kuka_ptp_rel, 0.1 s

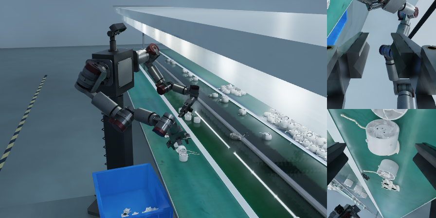R joints 149 -76 -40 -37 7 107 36, 504 -254 76, -1 65 -76, -81 -45 -38, 72. L joints 48 89 -82 -45 -102 69 -13, 422 22 169, 0 -100 -1, 31 -1 95, 25. Camera 934 -1742 871, -32 88 -34, 94 34 0

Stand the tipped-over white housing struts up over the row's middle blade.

R: PTP_REL {A1 -0.11, A2 -0.23, A3 0.08, A4 0.56, A5 -0.11, A6 -0.99, A7 -0.02}
R: GRIP(71.1)
L: GRIP(26.0)
